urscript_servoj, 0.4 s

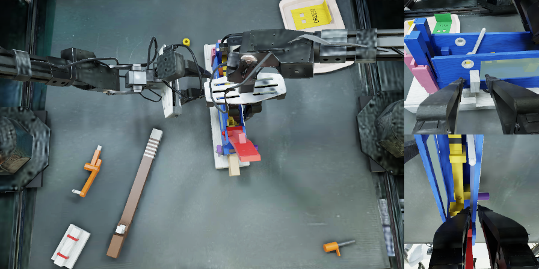R joints -11 10 8 12 74 73, 22 -79 125, -19 -1 -98, 6 -100 0, 5. L joints 18 12 42 22 -35 -11, 110 -16 101, 7 -93 -36, -100 -7 -4, 24. Camera -199 8 874, 24 0 -97, -4 -100 -1
servoj([-0.1905, 0.1729, 0.1342, 0.2047, 1.2992, 1.2707]) # right
rq_move(235) # right
servoj([0.3112, 0.2125, 0.7286, 0.3794, -0.6108, -0.1902]) # left
rq_move(153) # left

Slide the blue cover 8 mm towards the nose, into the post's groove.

rq_move(255) # right
servoj([0.3071, 0.2153, 0.7291, 0.3780, -0.6086, -0.1903]) # left
rq_move(169) # left
